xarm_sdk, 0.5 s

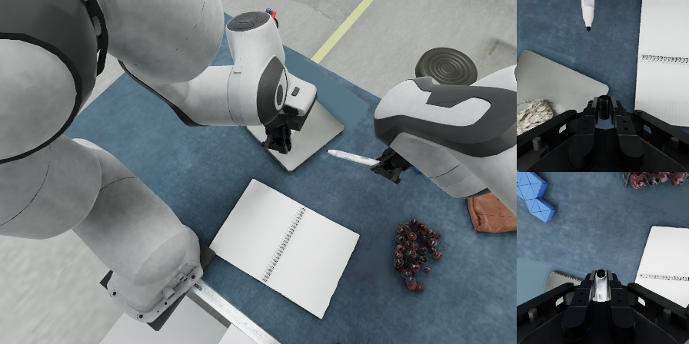R 400 -41 160, -2 28 -96, -99 -16 -2, 13. L 347 165 115, 2 -27 -96, -99 -16 2, 15. Camera 0 -6 802, 34 24 -91, 57 -82 -1
right.set_servo_cartesian([400.2, -41.4, 160.2, -178.7, 16.4, -80.6])
right.set_gripper_position(135)
left.set_servo_cartesian([347.4, 165.2, 115.1, 178.7, -15.6, -80.6])
left.set_gripper_position(151)

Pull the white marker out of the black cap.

right.set_servo_cartesian([342.7, -111.4, 147.0, -180.6, 19.4, -73.8])
right.set_gripper_position(4)
left.set_servo_cartesian([384.6, 225.8, 113.7, 179.9, -10.7, -80.3])
left.set_gripper_position(3)
